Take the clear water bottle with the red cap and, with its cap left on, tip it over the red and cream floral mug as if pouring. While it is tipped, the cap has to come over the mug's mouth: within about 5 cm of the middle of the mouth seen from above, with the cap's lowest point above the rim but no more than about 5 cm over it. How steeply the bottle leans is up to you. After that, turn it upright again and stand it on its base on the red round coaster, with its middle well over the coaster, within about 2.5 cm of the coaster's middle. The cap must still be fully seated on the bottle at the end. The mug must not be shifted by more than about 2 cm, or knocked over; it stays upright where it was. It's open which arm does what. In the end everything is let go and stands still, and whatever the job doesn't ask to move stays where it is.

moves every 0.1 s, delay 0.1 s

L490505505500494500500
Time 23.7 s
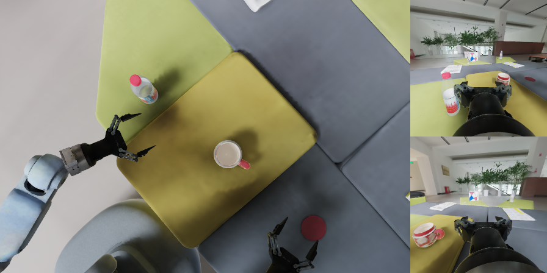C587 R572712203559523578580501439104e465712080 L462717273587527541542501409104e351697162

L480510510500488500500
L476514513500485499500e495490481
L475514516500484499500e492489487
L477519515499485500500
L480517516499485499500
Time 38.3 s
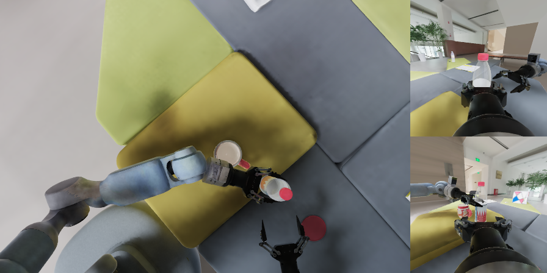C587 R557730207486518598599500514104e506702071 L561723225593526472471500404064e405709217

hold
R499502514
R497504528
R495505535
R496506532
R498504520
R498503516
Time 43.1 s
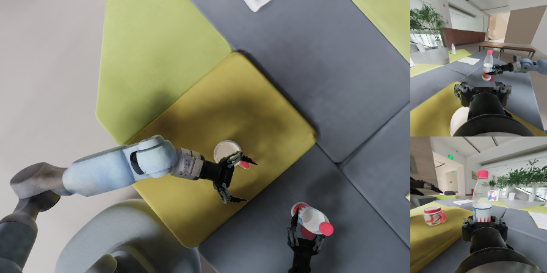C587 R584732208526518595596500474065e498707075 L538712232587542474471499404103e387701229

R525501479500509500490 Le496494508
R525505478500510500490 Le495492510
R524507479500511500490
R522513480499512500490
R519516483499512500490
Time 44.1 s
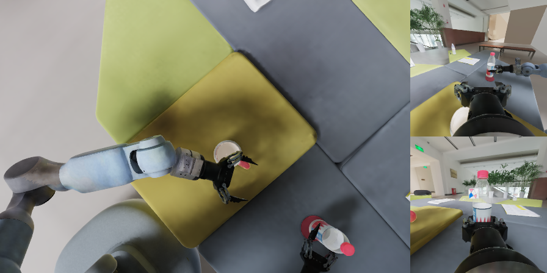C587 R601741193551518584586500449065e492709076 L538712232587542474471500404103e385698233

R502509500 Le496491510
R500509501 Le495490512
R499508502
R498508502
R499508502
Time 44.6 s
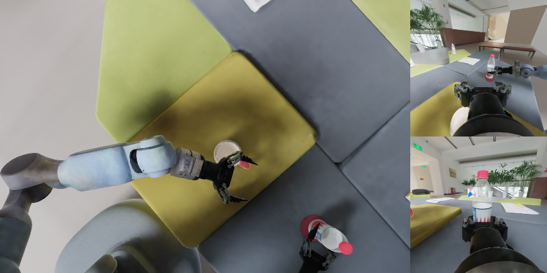C587 R602746193551518584585500448065e492709077 L538712231587542474471499404103e384695236

R499506502 Le496490510
R499503502 Le496491510
R499500502
R499500502
R499500502
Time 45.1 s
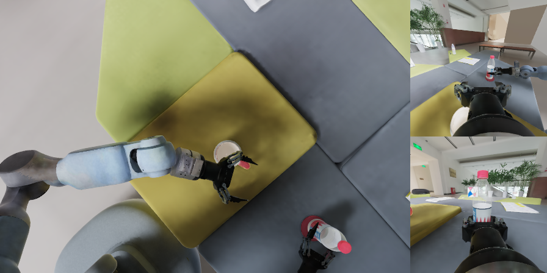C587 R601747193551518584586500448065e492709077 L538712232587542474471500404103e384694237

hold
hold
hold
hold
hold
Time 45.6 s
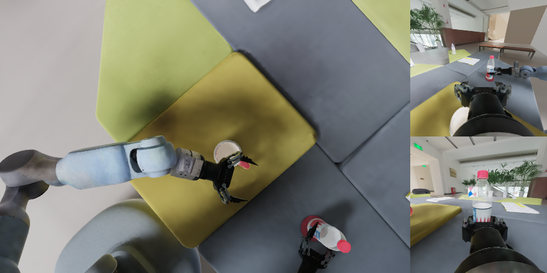C587 R601747193551518584586500448065e492709078 L538712231587542474471499404103e384694238

R499503499500501499490
R497506499
R497506499500501500528
R498504498500501501528
R500502498500500500524
R500503498500500501508
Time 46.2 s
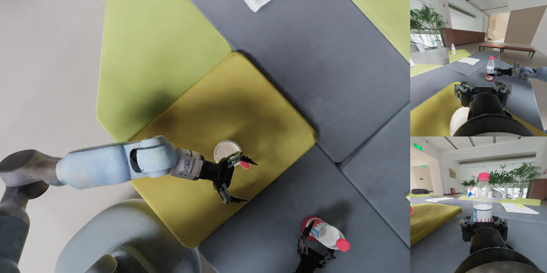C587 R601747193552516584585499448091e492710078 L538712231587542474471499404103e384694238

R500505498
R500504498
R500503498
R500502498
R492492486500500500512
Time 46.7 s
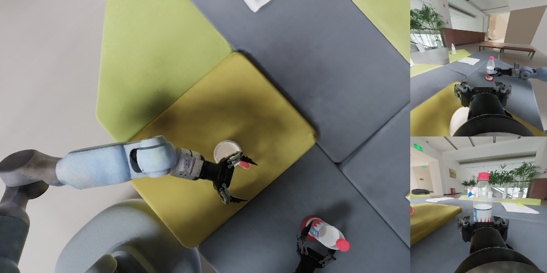C587 R601748193552517584585499448091e490709075 L538712231587542474471499404103e384694238

R485481475500500500512
R480473468500500499508
R478468468
R479471469
R481472472
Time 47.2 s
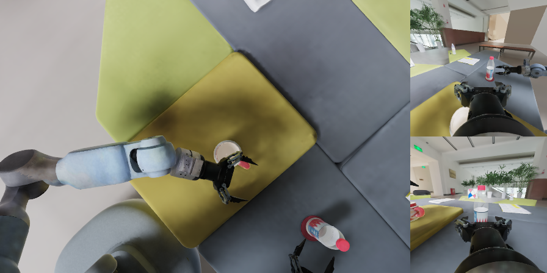C587 R591735176552517583585499447103e481705063 L538712231587542474471499404103e384694238

R488483485
R495493497
R498498502
hold
hold
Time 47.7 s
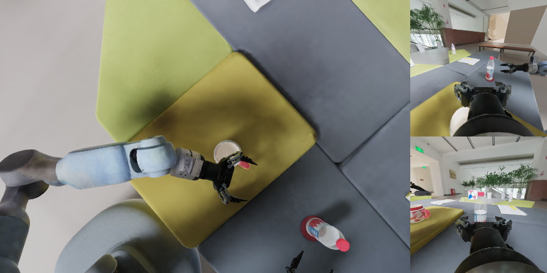C587 R589733174552517584585499447103e478702058 L538712231587542474471499404103e384694238

hold
hold
hold
hold
hold
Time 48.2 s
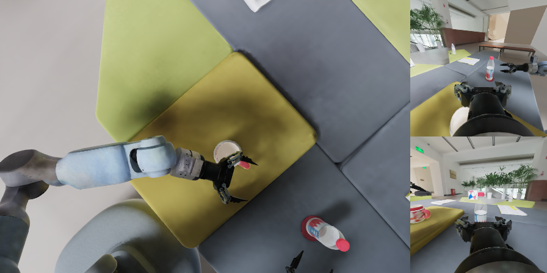C587 R589732174552517584585499447103e478702058 L538712231587542474471499404103e384694238

hold
hold
hold
hold
hold
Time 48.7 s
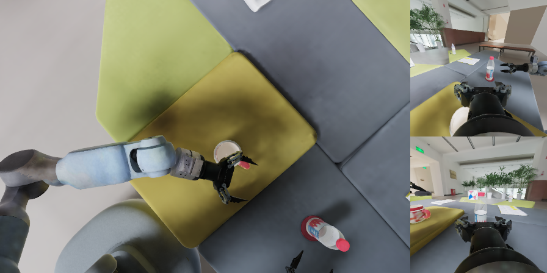C587 R589732174552517584585499447103e478702058 L538712231587542474471499404103e384694238

done
